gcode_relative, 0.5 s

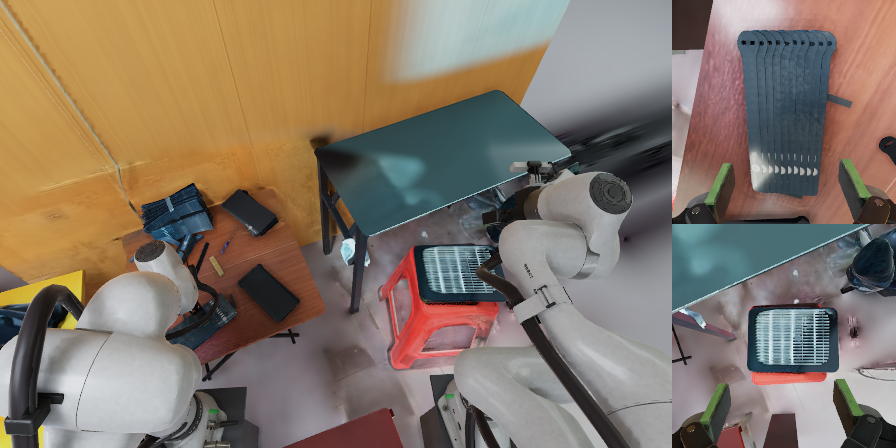R 347 -446 389, 47 2 -88, -1 -100 -2, 91. L 278 391 79, -5 -1 -100, 73 68 -4, 91. Camera -152 -7 1140, 57 -3 -82, -6 -100 -1

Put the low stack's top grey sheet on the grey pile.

T2 G91 G1 X4.7 Y0.4 Z42.9 A0.0 B0.0 C0.2 S90.8
